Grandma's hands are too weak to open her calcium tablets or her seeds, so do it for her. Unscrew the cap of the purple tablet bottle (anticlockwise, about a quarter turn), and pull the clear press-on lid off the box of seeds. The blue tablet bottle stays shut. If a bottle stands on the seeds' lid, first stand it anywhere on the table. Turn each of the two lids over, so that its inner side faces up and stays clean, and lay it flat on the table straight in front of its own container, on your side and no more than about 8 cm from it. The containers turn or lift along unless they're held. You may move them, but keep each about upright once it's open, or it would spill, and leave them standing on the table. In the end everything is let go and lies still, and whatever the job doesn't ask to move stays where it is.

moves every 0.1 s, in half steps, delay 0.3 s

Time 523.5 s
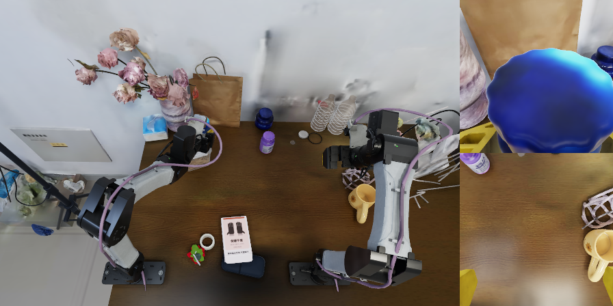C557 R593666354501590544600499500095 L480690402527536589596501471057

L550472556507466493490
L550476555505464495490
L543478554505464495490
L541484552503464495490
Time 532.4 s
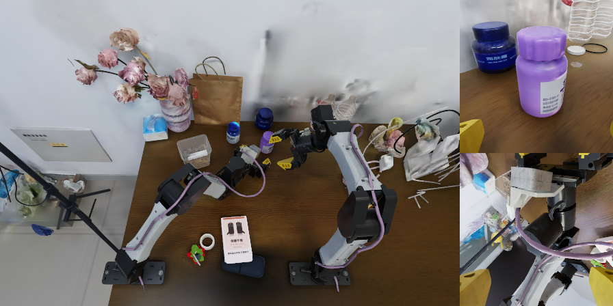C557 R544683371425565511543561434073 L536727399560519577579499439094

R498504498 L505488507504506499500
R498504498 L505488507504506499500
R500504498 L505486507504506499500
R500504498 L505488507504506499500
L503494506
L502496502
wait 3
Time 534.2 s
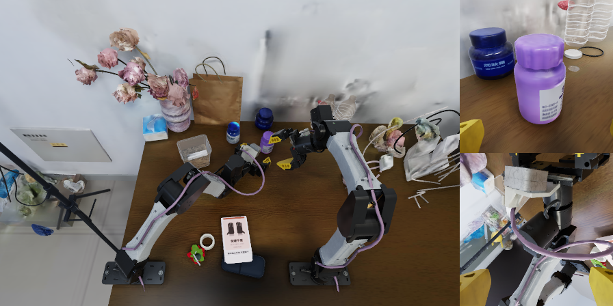C557 R544684370424565510543561433073 L537725400563518576577500436094

L513500518506502497500
L526500534511502492500
L534520547506502497500
L532544545497500505500
L531546541491500508500
L533546539489500510500
L528532536491500508500
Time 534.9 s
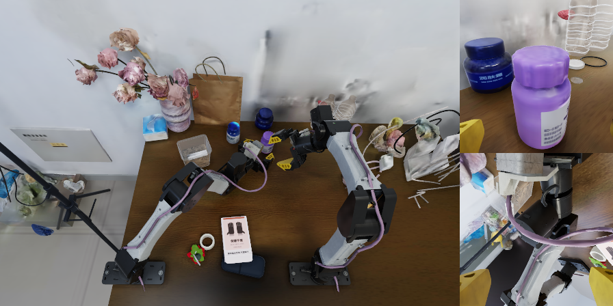C557 R544684370424565510543561433073 L541725406563511576577500436094

L525524530495500505500
L513522518495500505460
L505524507495500505460
L498526500493500507460
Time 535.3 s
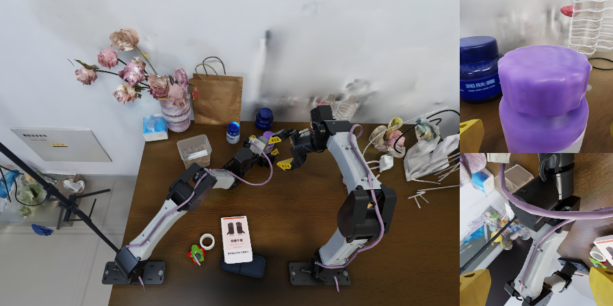C557 R544684370424565510543561433073 L547728413563511576577500436094

L498524498493500507460
L498524498493500507460
L498524498493500505460
L498524498493500505490
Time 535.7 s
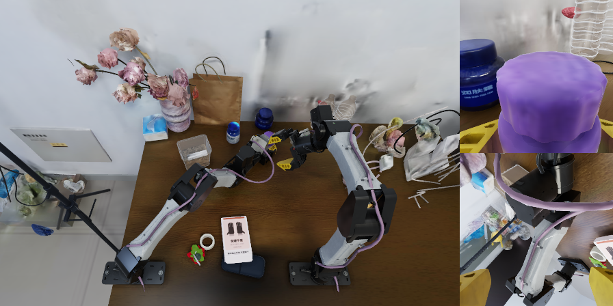C557 R544684370424565510543561433073 L548728415563511577577500436058

L498524498493500507490
L498524498493500507490
L498524498493500505490
L493494493496500503490
L488464488500498500490
L488466488
L473456474498494500490
L461444464500492498490
L447438448502488498490
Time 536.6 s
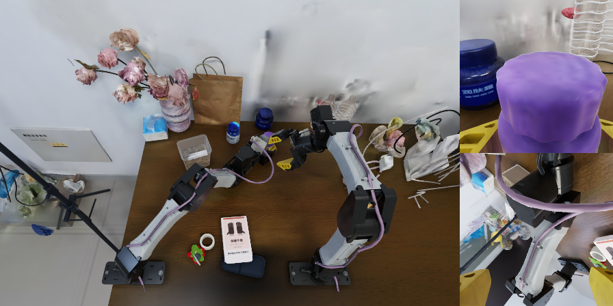C557 R544684370424565510543561433073 L548728414563511577577500436058

L440432443505484495490
L447432452507482493490
R488504500491502506500 L449426450509482490490
R475506498482504513500 L450420444510480488490
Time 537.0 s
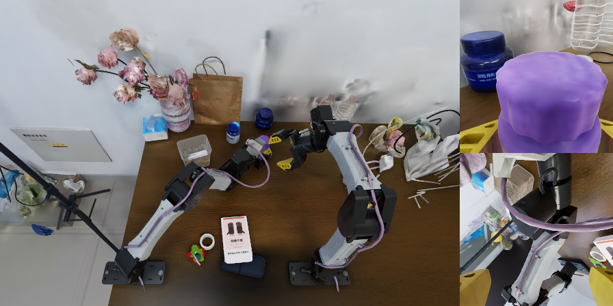C557 R544684370424565510543561433073 L541727408561516578578501438058

R467508499474504516500 L450416442512482486490
R461506498471506519500 L450410442514480486490
R460502501471506521500 L446404442515480483490
R462498500473508521500 L448402444515480481490
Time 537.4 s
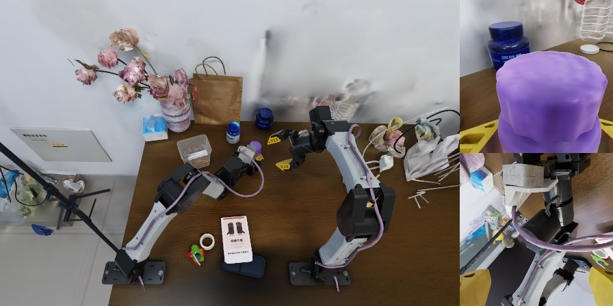C557 R542685370423563507541559430073 L531727400555519582583503444058

R461498498471506521500 L448396442517478481490
R461500498469506521500 L448394442517478479490
R464500500471506519500 L448402442515478479490
R463500498469506519500 L445404440515478479490
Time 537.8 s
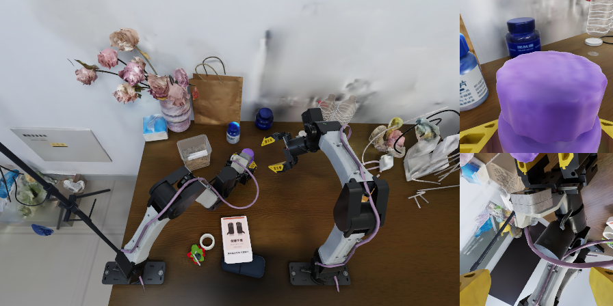C557 R537687369417556500534551421073 L523725390549519585586505450058

R463498496466506518500 L441408439513476482490
R465498498468504517500 L443414441513478482490
R467500495466504518500 L443414439511476482490
R466500493466502518500 L441416437511476482490
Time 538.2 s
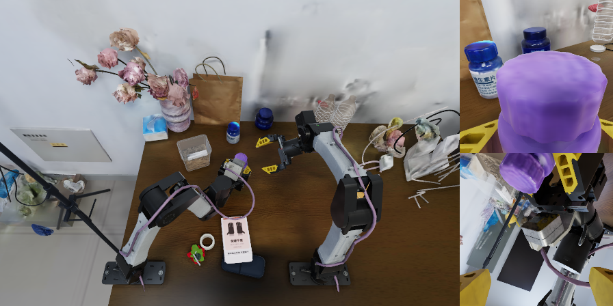C557 R531688368413549494529541413073 L515719380542516589590505457058

R468500493466502516500 L443422439509476482490
R468498493466500516500 L441424437509476482490
R468498491466500516500 L441428439508476485490
R470498491466500514500 L441434439506476487490
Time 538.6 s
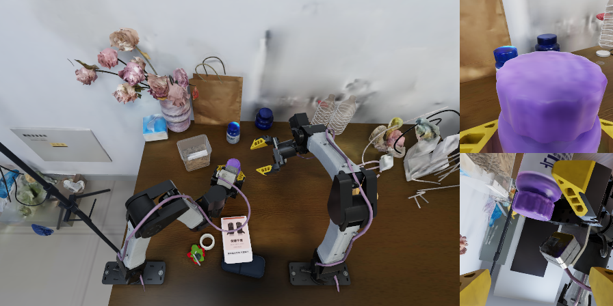C557 R527689367409541488525528407073 L508712370535514593593506464058

R479496493475500510500 L453448459506480487490
R472496492475498510500 L466484477501484492490
R466498490475496510500 L474516490495488495490
R465500488475496510500 L480522491493492497490
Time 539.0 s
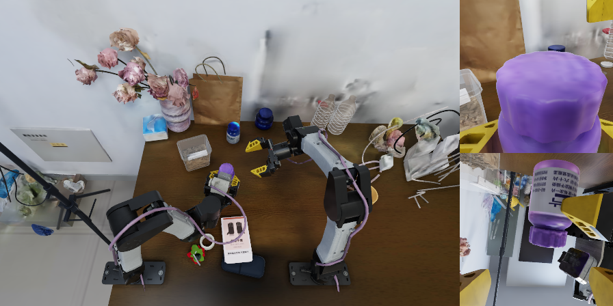C557 R523690366407533483524517404073 L503704362530510595595504470058

R468502489481494507500 L485518492493494497490
R474500492487496504500 L487512492495496497490
R477498496490496504500 L488506492
R477494496494496503500 L488504492
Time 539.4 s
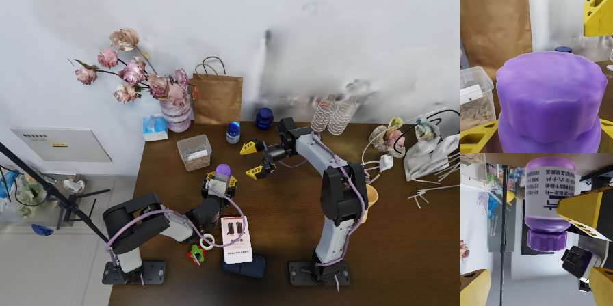C557 R518691364407527477526507404073 L500703360525509596597501475058

R479494497494494503500 L488504492
R479496497494494503500 L488504492
R480494499494494503500 L488504492
R484488499 L488504492
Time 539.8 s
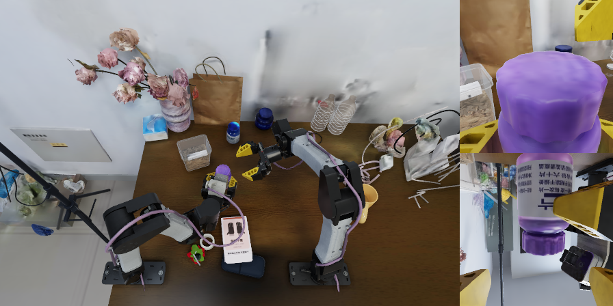C557 R515692362407525474528503404073 L500704360525510596597500475058

R490484500 L490502491
R494484501 L493496495
R494484503 L495494497
R494486503 L498492498
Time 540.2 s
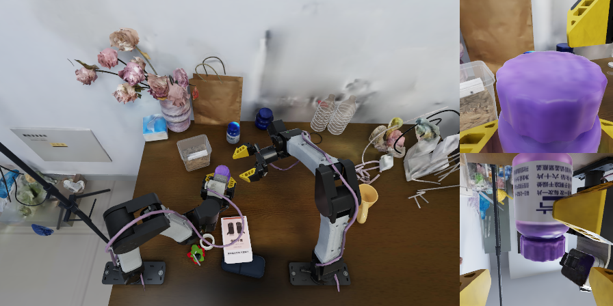C557 R512693362408525471531501405073 L499705360524511596597500476058

R494484503 L498492498
R494484503 L498492498
R494486503 L498492498
R494486503 L498490498
R494484503 L498490498
R494484503 L500490498
R494484503 L500490498
R494486503 L500490498
R494486503 L500490498
R496488501 L500490498
R496490501 L500492500
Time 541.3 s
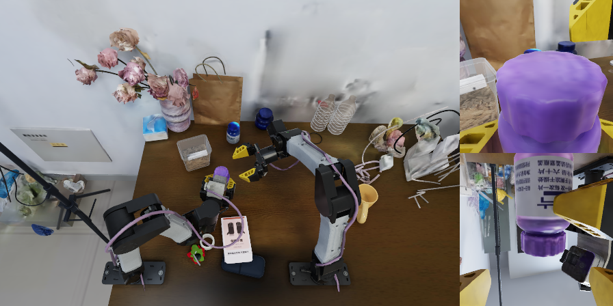C557 R512693362408524470531501405073 L499706359523511597597500476058

R496490501 L498490500
R496490501 L498492500
R496490501 L498494500
R496490501 L500494500
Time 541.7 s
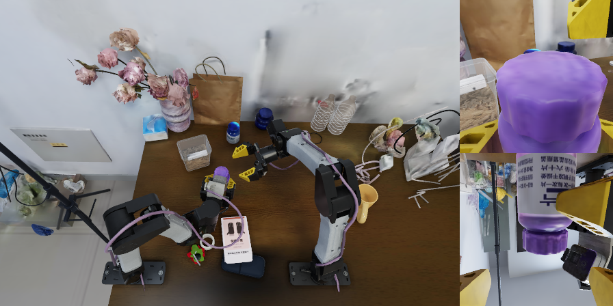C557 R512692362408524470531502405073 L499706359523511597597500476058

R498490502 L500494500
R498492502 L500494500
R498492500 L500494500
R496492501 L500494500
R498492500 L500496500
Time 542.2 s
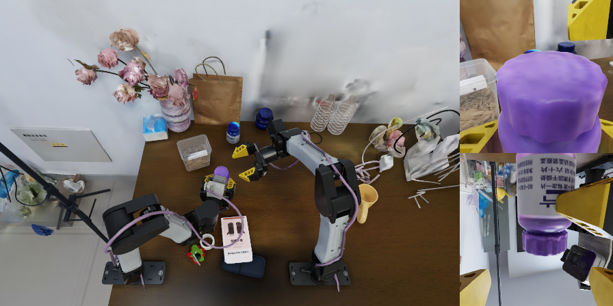C557 R512692362408524470531502405073 L499705359523511597597500476058

R498492500
R498492500
R496492501
R487494494500490502500
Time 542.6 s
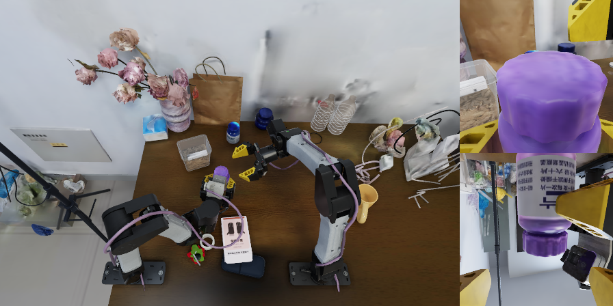C557 R512692362408524470531502405073 L498705359523511597597500477058

R478496488502480502500
R468498481502476502500
R469502471498474500500
R471494458496480501500
R472486456498486500500
R471486458498494500500
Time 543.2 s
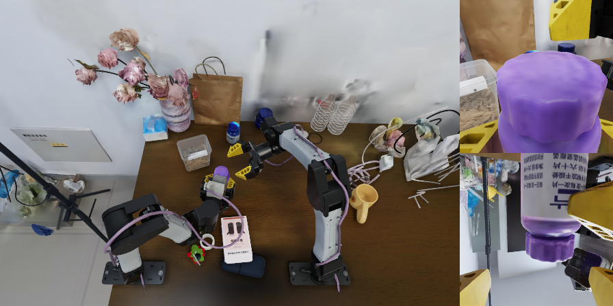C557 R508692363410524464538504407073 L498705359523511597597500477058

R468488467
R468482477
R465474488505502505500
R477474496505502505460
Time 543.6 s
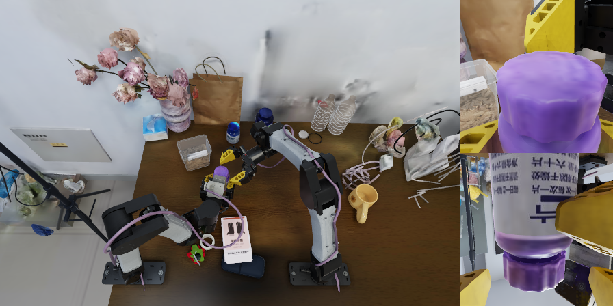C557 R502694356414524455547501412073 L498705359523511597597500477058

R488478500505502503460
R497480496502502502460
R499480492502500502460
R499480492502500502460
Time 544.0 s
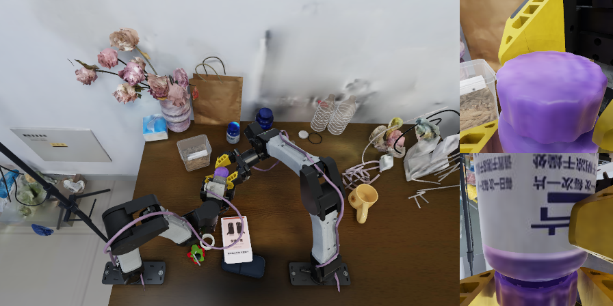C557 R498694354414523455546502411052 L499705358524511596597500476058

R499480492502500502460
R498490498500500500490 L500500502500516502490
R496498503 L502500502502532502490
R496498503500498500490 L504500499502546502490
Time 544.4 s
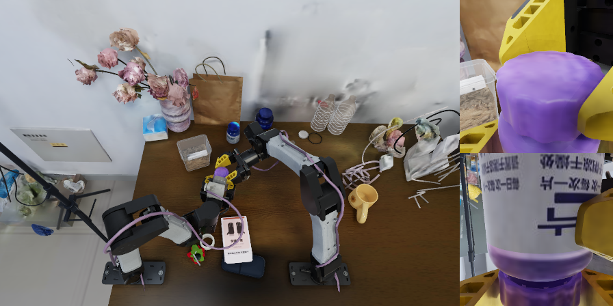C557 R497694355414523455546502411049 L499705358524511596597500476058

R498496500 L508500497502552502490
R500496498498496500490 L509498494502556502490
R503496495 L512498490502558502490
R503496495 L512498490502558500490
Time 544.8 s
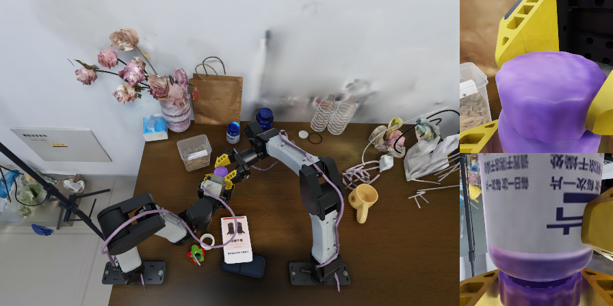C557 R497694355413523456546502411049 L498705359537511592593500463058

R503496493498496498490 L514500487502558500490
R503496493 L514500487500560500490
R503496491496496499490 L512500486500560502490
R504496489496496499490 L513500482500562502490
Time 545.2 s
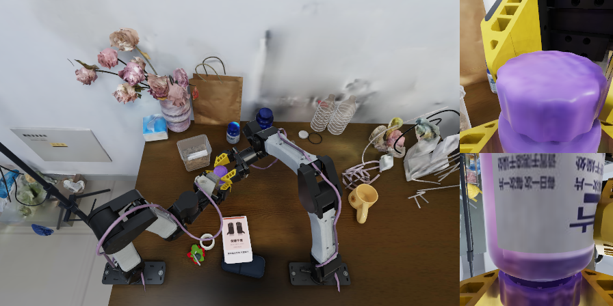C557 R496694356414523455547503412049 L499705359557511581582501443058

R505496491496496499490 L513500484500560502490
R505496493495496497490 L514500486502560502490
R505498493495496497490 L514504487500560502490
R505502493495496497490 L514506486500562502490
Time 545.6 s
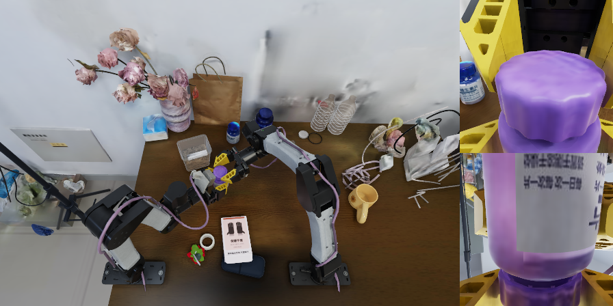C557 R496694356415523453549504413049 L499705359579511560560500420058

R507504493495496497490 L513508484498562502490
R505502493495496497490 L511508484498562502490
R505504493495496497490 L511510484498562502490
R503504491495496497490 L509510482498562502490
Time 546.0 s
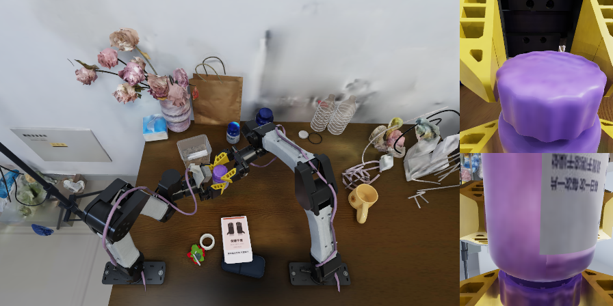C557 R496693356415523452550504414049 L499704359593510537537501407058

R503504491497496496490 L507510483499562504490
R501504492497494496490 L505512481497562505490
R501506492497494496490 L505512481496560503490
R498508490497494494490 L503518481494544503490
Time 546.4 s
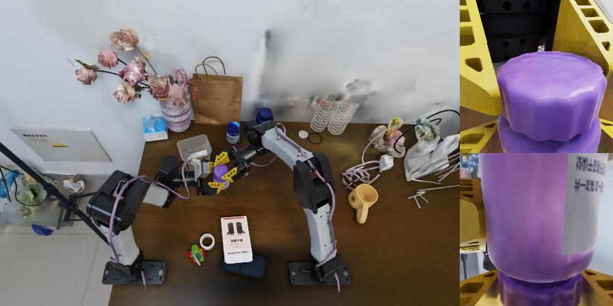C557 R497692356416522451551503414049 L500703358599510510510502400058

R498508486495496495490 L502522477492530501490
R498496486495498495490 L501526480492516501490
R496488488497502494490 L501526482492512499490
R496484490 L503524483492512499490
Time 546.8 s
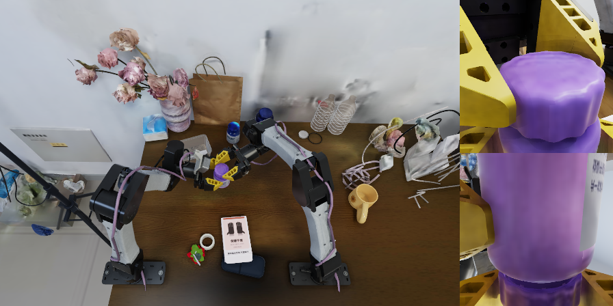C557 R498692357416522450552504415049 L500703359599511487487504401058

R500478490500504498490 L504522485492512499490
R503468491502506498490 L502520486494510499490
R505464491504508499490 L502518486492510499490
R507460495502510500490 L502520488490510500490
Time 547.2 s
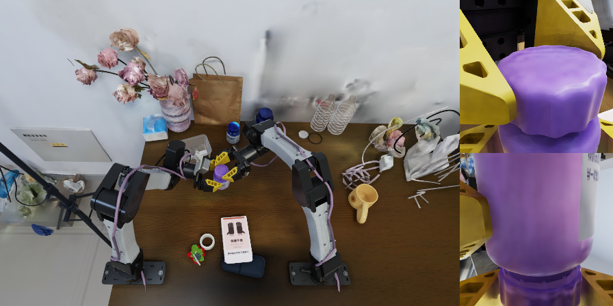C557 R497693357416522450551501414049 L500705358598512486485504401058

R508462497502510500490 L502522488490510500490
R506468499502508500490 L502520488490508500490
R504476499 L502518489490508500490
R504480499 L502514489492508499490
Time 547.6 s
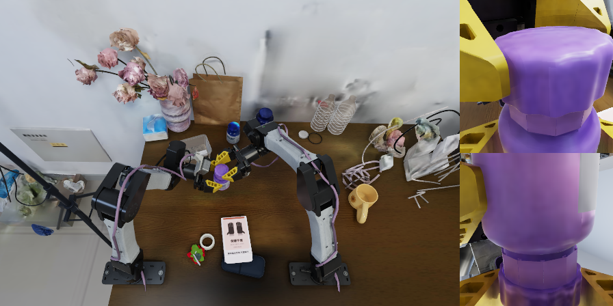C557 R497691356415523453549501413049 L500705358598512484484505401058

R506482497 L502516488490508500490
R506484497 L502516488490508500490
R505484495 L502516488490508502490
R505484495 L502516488488508502490
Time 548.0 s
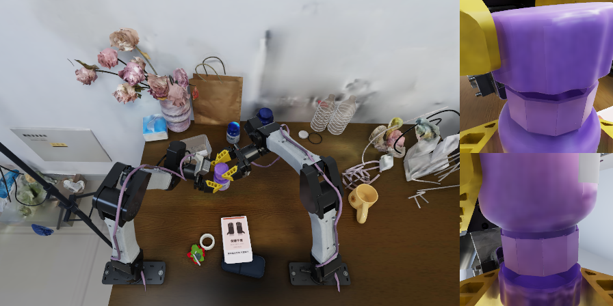C557 R497689356414522455547500411049 L500706358598512484484505401058

R505482495 L502516488488508502490
R505482495 L502514488490508500490
R505482495 L502512489490508500490
R505482495 L502512489490508500490
